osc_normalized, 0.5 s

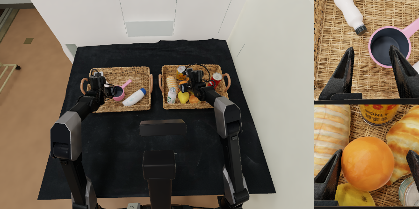R 590 -188 63, 69 16 -71, 23 -97 0, 85. L 539 265 134, 72 6 -69, 8 -100 0, 50. Camera 50 9 884, 45 -2 -89, -5 -100 -1

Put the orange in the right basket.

[-0.134, -0.049, 0.492, -0.003, 0.009, -0.002, -0.83, 0.000, 0.000, 0.000, 0.000, 0.000, 0.000, -0.06]
